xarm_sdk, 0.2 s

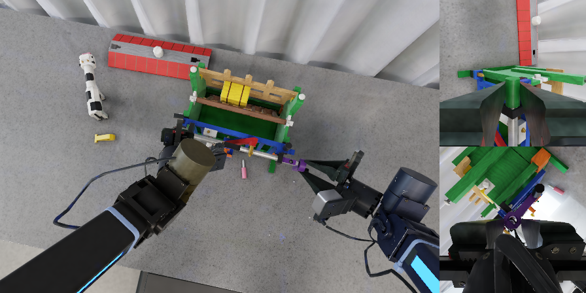R 428 -185 158, 41 83 -36, -73 6 -68, 26. L 450 99 164, 70 20 -69, 71 -7 70, 17. Camera 311 -16 768, 21 3 -98, 18 -98 1
right.set_servo_cartesian([427.8, -184.9, 158.0, -118.1, 39.2, -45.0])
right.set_gripper_position(258)
left.set_servo_cartesian([450.1, 99.4, 164.5, 134.2, -10.6, 95.4])
left.set_gripper_position(165)

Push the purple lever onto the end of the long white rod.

right.set_servo_cartesian([428.7, -185.0, 162.8, -116.7, 39.1, -44.2])
right.set_gripper_position(0)
left.set_servo_cartesian([449.9, 99.2, 164.6, 134.2, -10.5, 95.5])
left.set_gripper_position(0)
